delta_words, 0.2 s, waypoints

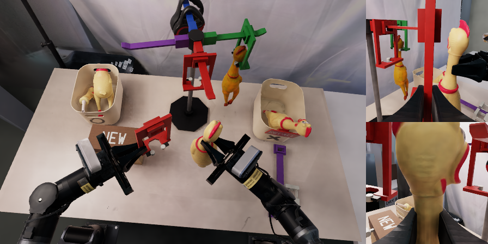R 80 537 210, -74 -6 67, 67 0 74, 19. L -95 508 178, 85 -1 53, 53 -1 -85, 8. Camera 902, 2 90 44, 100 -2 0

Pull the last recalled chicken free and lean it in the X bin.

R right 27 up 3 away 4 tipnear 1 cw 4 tipleft 1 close 19 L right 16 up 3 away 1 cw 2 tipright 1 close 8
